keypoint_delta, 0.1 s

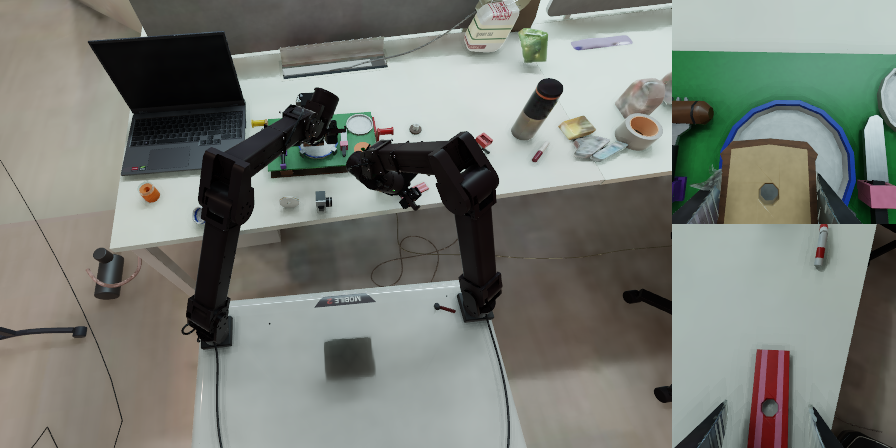R 197 858 556, 63 70 32, 45 0 -89, 49. L -78 799 697, -7 79 60, 100 2 9, 58. Camera 886, -1 89 46, 100 2 0

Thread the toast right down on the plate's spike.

R500500500498501504502500495 L506498506463493503544496511
